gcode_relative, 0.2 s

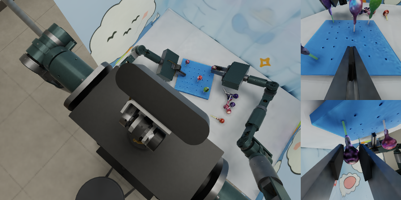R 526 -34 69, -16 90 -40, -97 -6 24, 24. L 405 86 31, 33 -78 -53, -92 -39 0, 0. Camera -12 -26 1006, 18 16 -97, 65 -76 0

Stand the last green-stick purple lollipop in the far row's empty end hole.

T1 G91 G1 X0.6 Y-0.1 Z2.9 A0.3 B0.4 C-0.2 S21.3
